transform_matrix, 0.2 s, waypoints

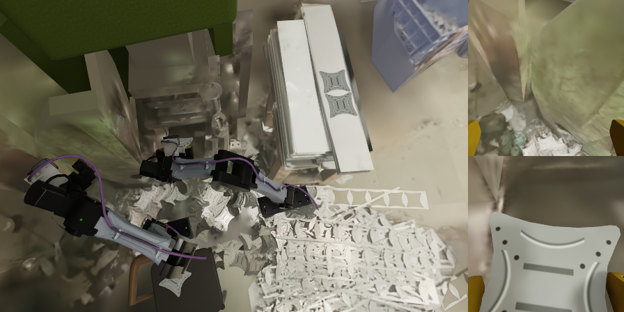R 311 125 759, 77 -17 -62, -20 -98 2, 85. L 211 433 1016, 73 45 -50, 52 -85 -1, 93. Camera -92 -11 1748, 30 -8 -95, -26 -97 0
right matrix: 0.611 -0.202 0.765 0.311 -0.107 -0.979 -0.173 0.125 0.784 0.024 -0.620 0.759; gripper: 0.085
left matrix: 0.434 0.523 0.734 0.211 0.258 -0.852 0.455 0.433 0.863 -0.008 -0.505 1.016; gripper: 0.093

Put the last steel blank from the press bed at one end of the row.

right matrix: 0.596 -0.202 0.777 0.310 -0.161 -0.978 -0.130 0.127 0.786 -0.047 -0.616 0.790; gripper: 0.072
left matrix: 0.433 0.522 0.735 0.211 0.257 -0.853 0.454 0.433 0.864 -0.007 -0.503 1.016
